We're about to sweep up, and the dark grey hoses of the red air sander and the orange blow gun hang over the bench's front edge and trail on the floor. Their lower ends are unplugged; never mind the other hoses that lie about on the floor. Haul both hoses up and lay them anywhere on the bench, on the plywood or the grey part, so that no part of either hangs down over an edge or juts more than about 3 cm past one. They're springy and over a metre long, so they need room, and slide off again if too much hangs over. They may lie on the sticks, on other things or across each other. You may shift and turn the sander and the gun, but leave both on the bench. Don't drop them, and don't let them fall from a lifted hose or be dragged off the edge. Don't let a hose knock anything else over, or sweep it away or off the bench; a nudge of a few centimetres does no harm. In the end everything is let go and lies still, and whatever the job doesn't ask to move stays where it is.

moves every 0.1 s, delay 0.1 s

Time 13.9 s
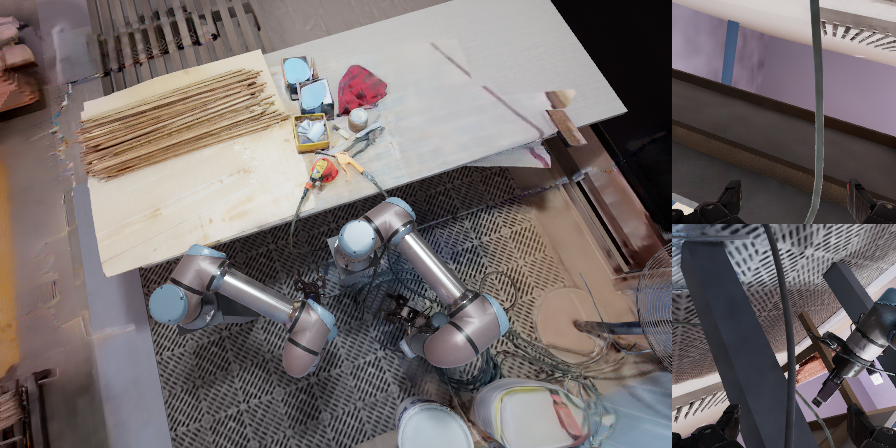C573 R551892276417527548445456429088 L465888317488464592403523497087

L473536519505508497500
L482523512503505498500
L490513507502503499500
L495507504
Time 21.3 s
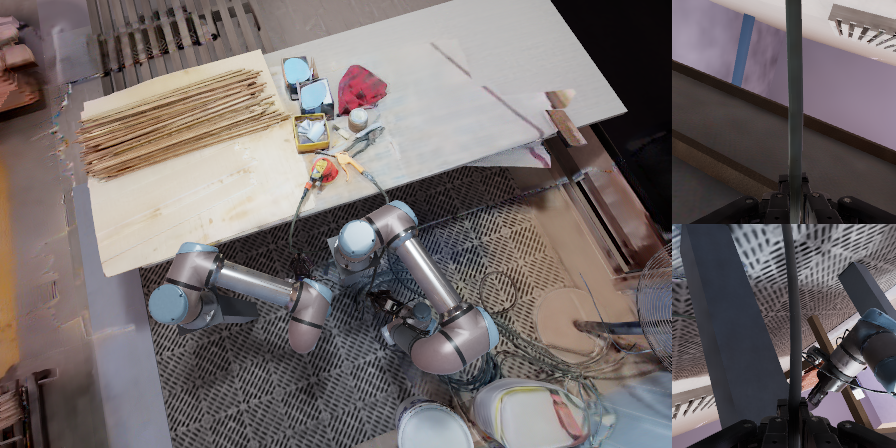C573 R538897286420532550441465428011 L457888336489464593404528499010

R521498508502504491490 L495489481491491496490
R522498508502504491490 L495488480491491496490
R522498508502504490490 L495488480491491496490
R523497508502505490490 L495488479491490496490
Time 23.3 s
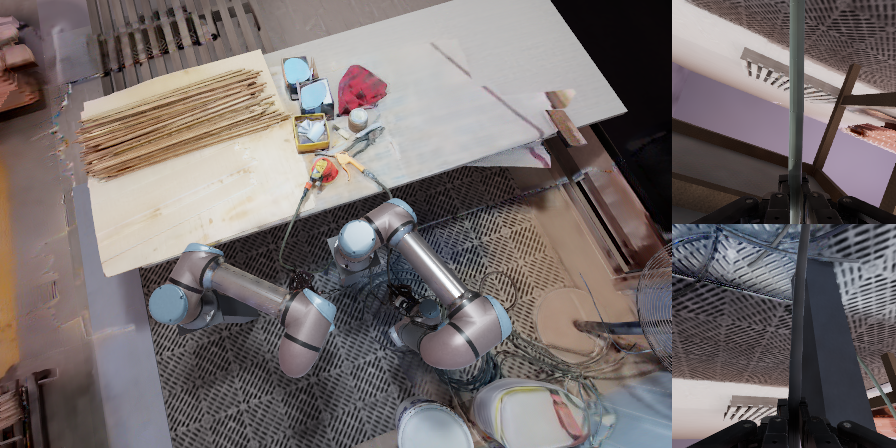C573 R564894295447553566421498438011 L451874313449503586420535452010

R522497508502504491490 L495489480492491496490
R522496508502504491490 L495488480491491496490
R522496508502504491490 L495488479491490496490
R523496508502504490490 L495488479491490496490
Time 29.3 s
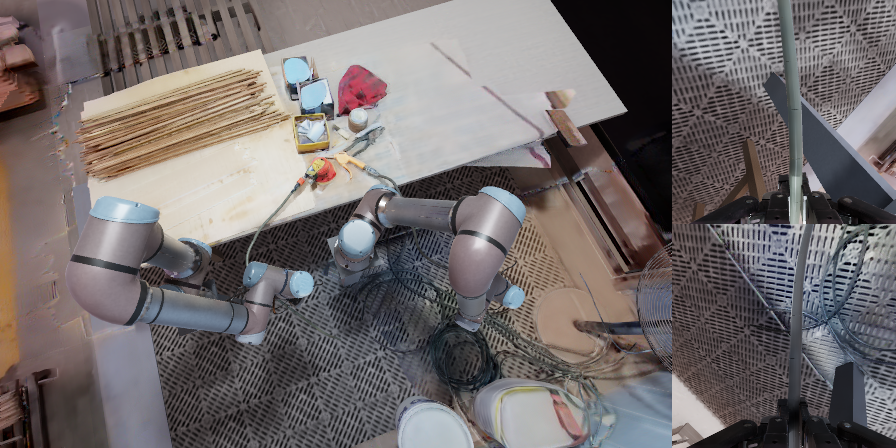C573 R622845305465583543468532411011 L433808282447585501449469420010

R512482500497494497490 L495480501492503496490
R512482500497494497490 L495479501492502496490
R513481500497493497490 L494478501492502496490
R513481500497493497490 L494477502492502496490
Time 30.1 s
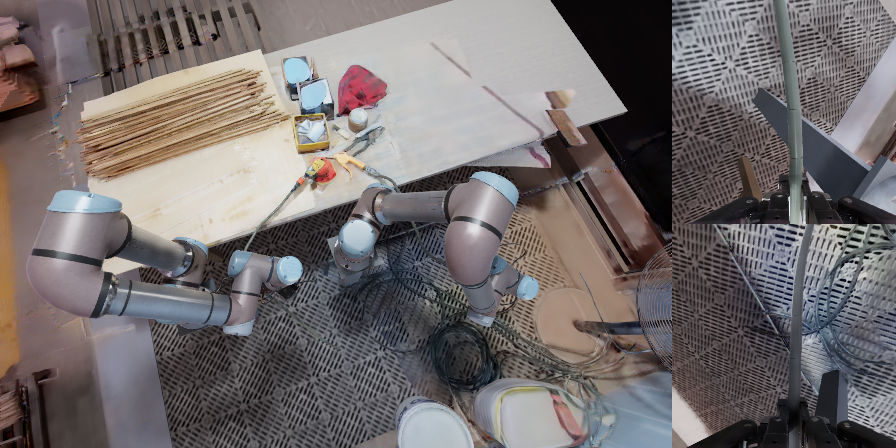C573 R628836305465587535479529407011 L431798282453588491443462427010

R512482500497494497490 L496478501492502495490
R512481500497494497490 L495477501492502495490
R513481501497493497490 L495476501492502495490
R513480501497493497490 L495476501492503495490
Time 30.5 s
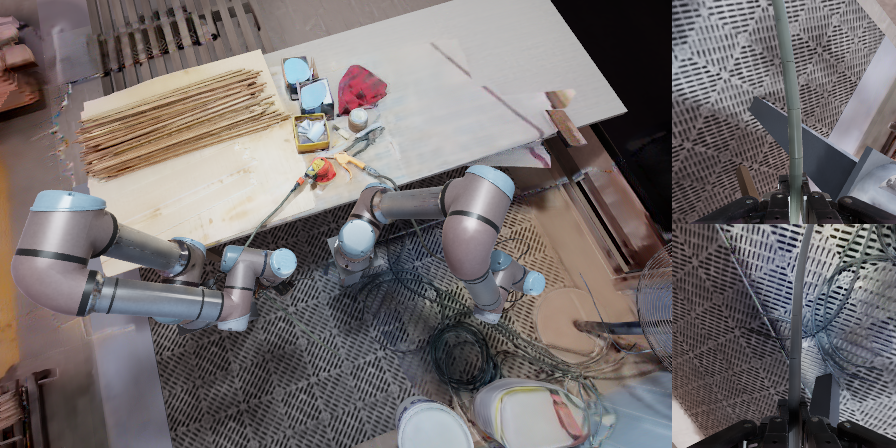C573 R631832305465588531485527405011 L430792283456589487440460430010

R513480501497493496490 L495476501491503495490
R512481501497494497490 L496478501492503496490
R512481501497494496490 L495478502492502496490
R512481501497494496490 L495478502492502496490
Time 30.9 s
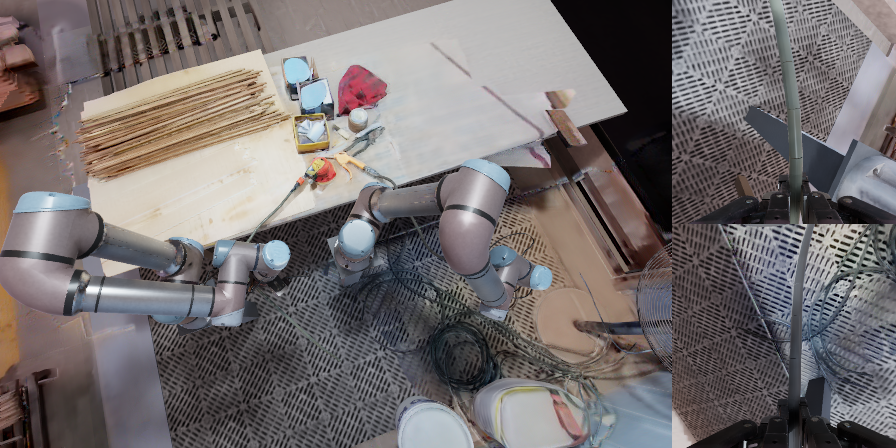C573 R634827305466590527491526404011 L428787283459589481437457435010

R512480501497494496490 L494478502492502496490
R512480501497494496490 L494477502492502496490
R513479501497494496490 L494477502492502495490
R513479501497494496490 L493476502492502495490
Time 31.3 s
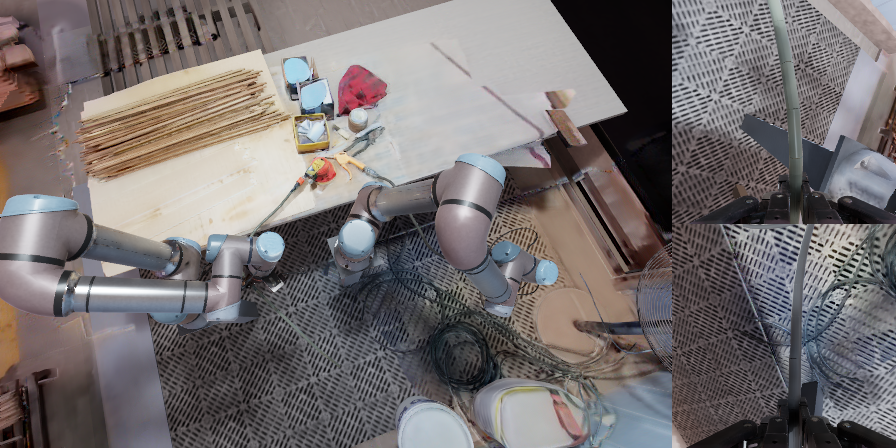C573 R637823306468592523496523403011 L427782284461589476435455439010

R513479502497494496490 L493476502492502495490
R510483501497495496490 L495480502493502496490
R509483502498495496490 L494481503494501497490
R509482502498496495490 L493481503494501497490
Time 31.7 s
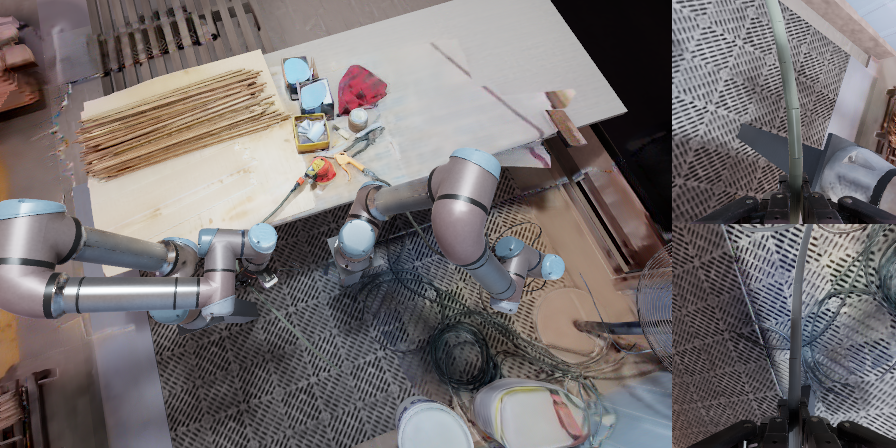C573 R639818306470593520502521402011 L425776284464589471432454443010

R510481503498496494490 L491481504494501497490
R510479503498495494490 L490480504494501497490
R511479504498495494490 L489479505494500497490
R510479504498495494490 L489479505494500496490
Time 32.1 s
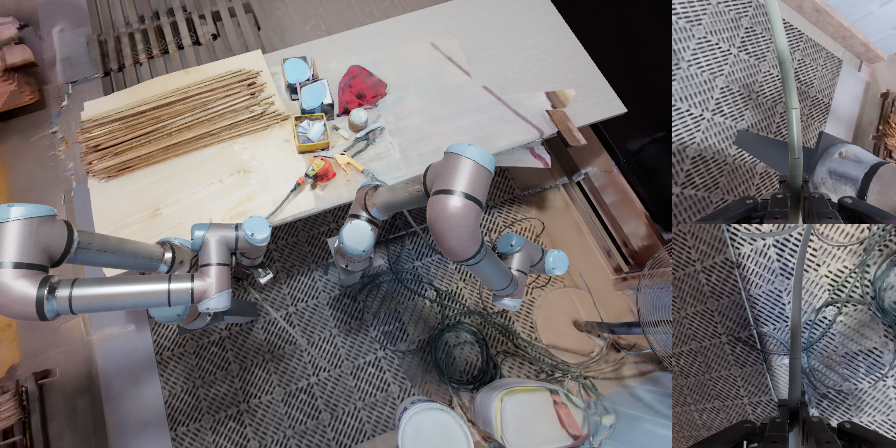C573 R642814307473595517506520402011 L423772285466588467431453445010

R510479504498495494490 L489478505494500496490
R510479504498495494490 L489479504494500496490
R509478504498496493490 L488480505495500497490
R509478505498496492490 L486482506496499498490
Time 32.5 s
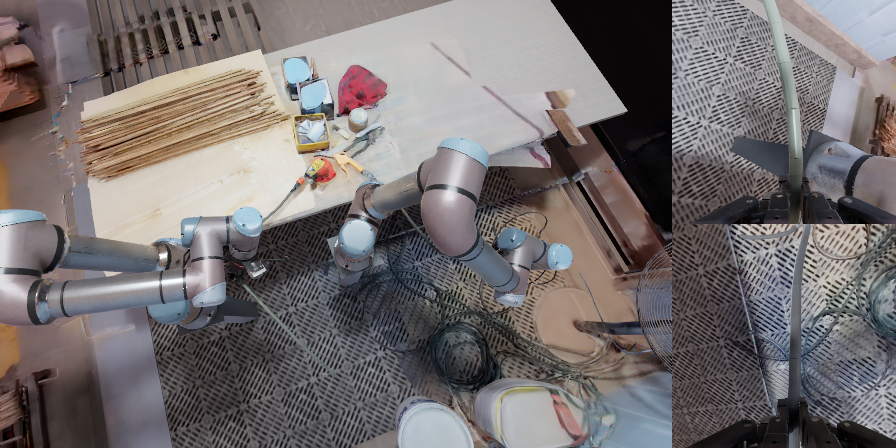C573 R644809308477596515511518402011 L420767287469587463430452447010

R508478506498497492490 L485483507497498498490
R507478507499497491490 L484483507497498498490
R507478507499497491490 L484483508497498498490
R507478508499497491490 L484483508497498498490
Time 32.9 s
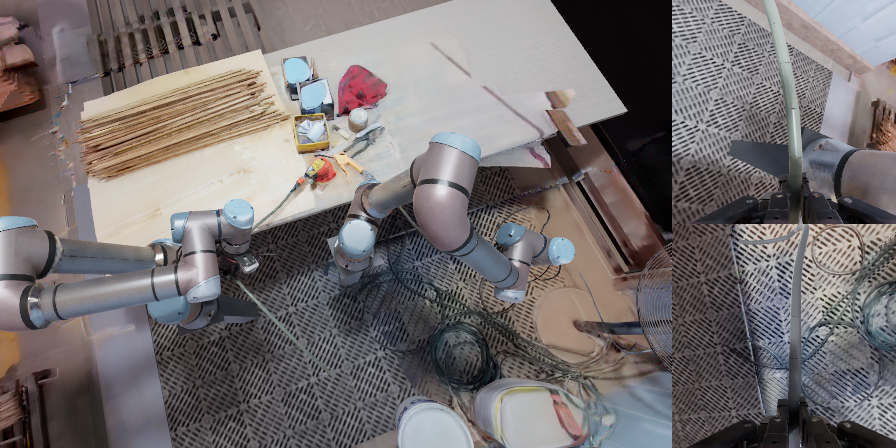C573 R646803309484598513515515402011 L416763288471587460430452448010

R507478508499497491490 L484483508497498499490
R506482506499497493490 L486486506498498499490
R505482507500498493490 L486487506498497499490
R504481507500498492490 L485488507499497500490
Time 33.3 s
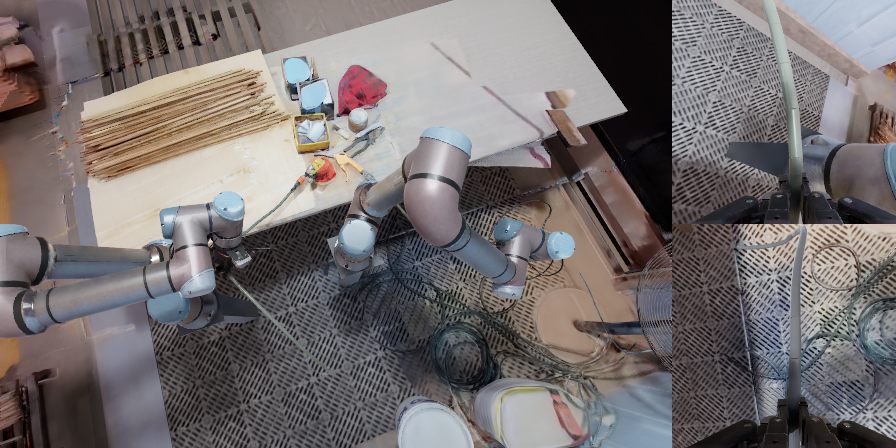C573 R648798311490599512518513403011 L413759290472586458430452447010

R504480508500498491490 L483489508499497500490
R504479509500498490490 L482488509499496500490
R504478509500498490490 L481488509499496500490
R504478509500498490490 L481488509500496500490
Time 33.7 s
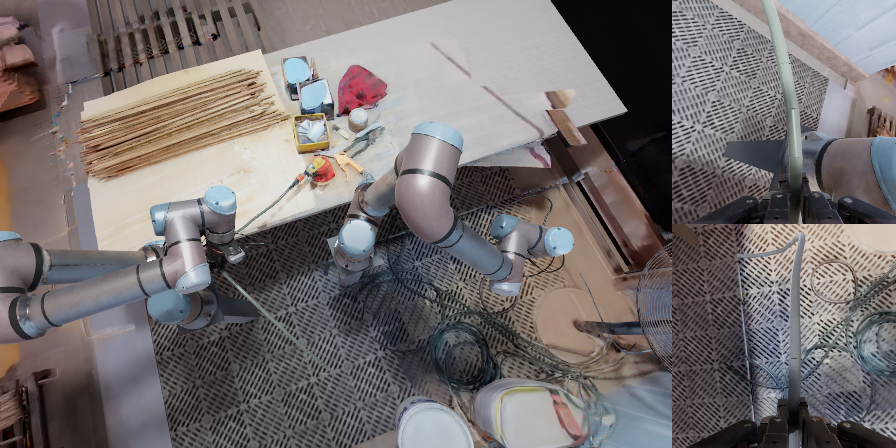C573 R649794312497599512521512403011 L409756292474586456431451446010

R503481508500499491490 L483489508500497500490
R503481509501499491490 L483490508500497500490
R503481509501499490490 L483490509500496500490
R503480510501499490490 L482490510500496500490
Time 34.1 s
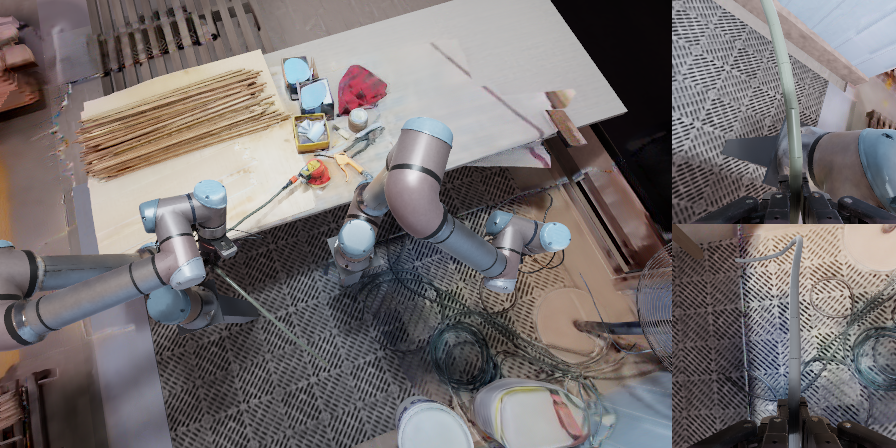C573 R650789315505599512523510403011 L404754294475586456433451444010

R503479510501499489490 L481490510501496500490
R503478510501499489490 L480490510501496500490
R503478510501499489490 L480490510501496500490
R502482508501499491490 L484492508501496500490
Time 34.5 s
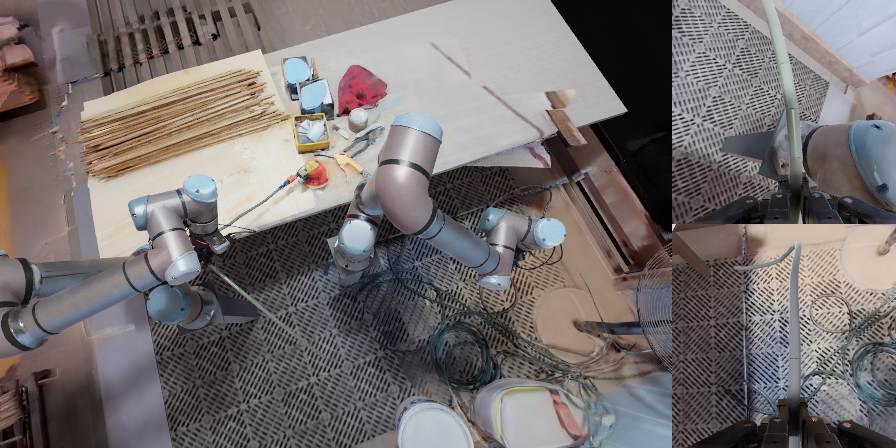C573 R650784317513598513524509403011 L400751297476586455435452441010

R502482508501499491490 L484492508501496501490
R502482508501499491490 L483492508501496501490
R502481509501499490490 L482492509501496501490
R503479509501499490490 L481491510501496501490
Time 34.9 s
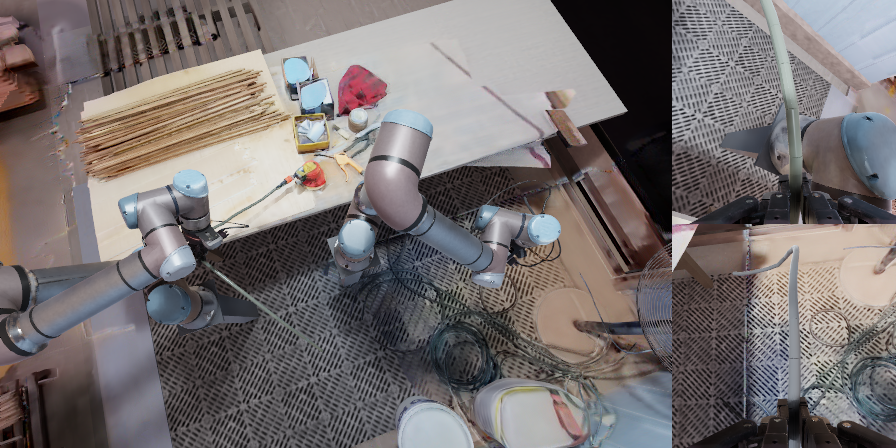C573 R651779319521597514526508404011 L396750299478587455437452438010

R503479509501499489490 L480491510501495501490
R503478510501499489490 L480491511501495501490
R502483508500500491490 L484493508500496500490
R502483508500500491490 L484493508500496500490
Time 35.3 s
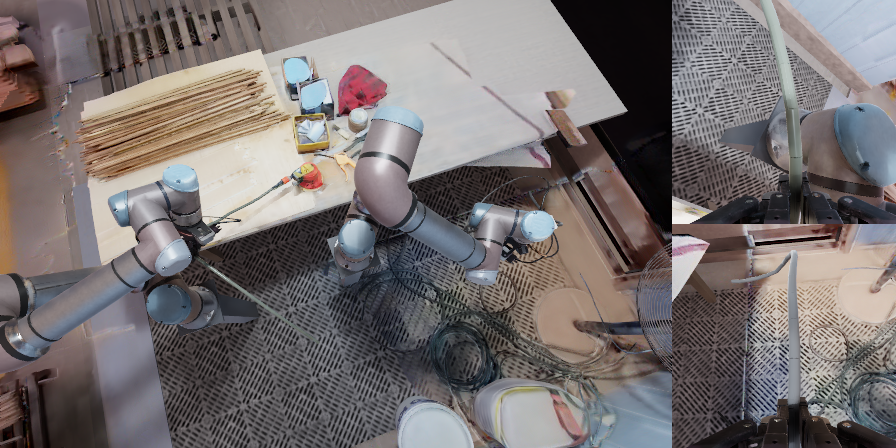C573 R652774321529595514527506404011 L391748301479587455440452436010

R502482508501500491490 L483492508501496500490
R502481509501499491490 L482492509501496501490
R502479510501499490490 L481491510501496501490
R502479510501499490490 L480491511501496501490
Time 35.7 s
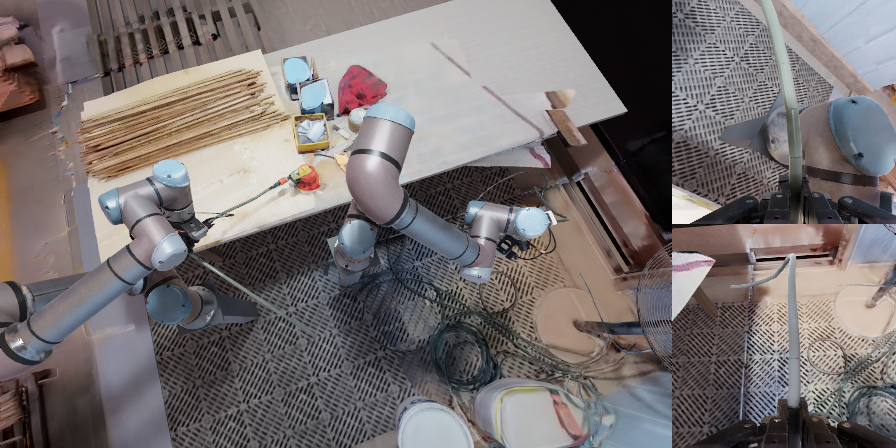C573 R652770323536592515528504404011 L387746303480587455443452433011

R502478510501499489490 L480491511501496501490
R502483508501499491490 L484493508501496501490
R502483508501499491490 L484493508501496501490
R502482508501499491490 L484493508501496501490
